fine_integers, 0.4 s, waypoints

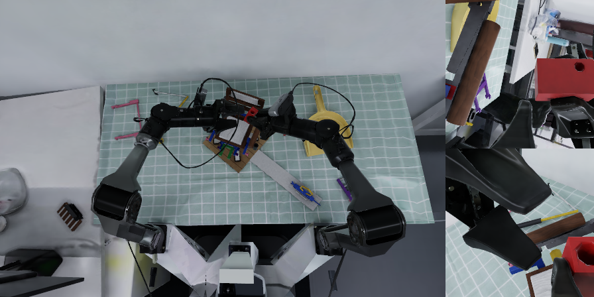R 350 -52 273, 41 84 -36, 79 -52 -33, 29. L 343 1 290, 14 -93 -33, 19 -31 93, 66. Camera 0 -11 1062, 30 6 -95, 1 -100 -6
35032,-5183,27278,-19513,-7782,-10655,2878,34272,52,28980,18907,2713,43,6614

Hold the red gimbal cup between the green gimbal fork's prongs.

35036,-5186,27282,-19519,-7780,-10657,0,34809,-1068,28265,18825,2736,0,6708
